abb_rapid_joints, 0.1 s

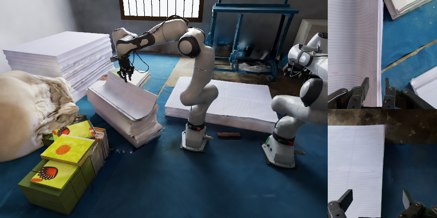R joints -5 -65 -7 -162 -1 125 -9, 346 -322 391, 49 2 -87, 0 -100 -3, 88. L joints 38 -4 41 -111 -3 107 20, 113 799 344, 8 -4 -100, 86 -50 9, 32. Camera -1055 219 938, 80 21 -56, 25 -97 -1
T_ROB_R: MoveAbsJ [-4.9,-65.0,-7.4,-161.8,-0.7,124.5,-9.2], vmax, fine, tool0;
T_ROB_R: g_MoveTo 87.8;
T_ROB_L: MoveAbsJ [38.1,-3.6,40.8,-111.4,-2.5,106.5,19.8], vmax, fine, tool0;
T_ROB_L: g_MoveTo 32.1;

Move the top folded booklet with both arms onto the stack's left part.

T_ROB_L: MoveAbsJ [38.1,-3.4,40.7,-111.9,-2.3,106.9,19.5], vmax, fine, tool0;
T_ROB_L: g_MoveTo 31.8;
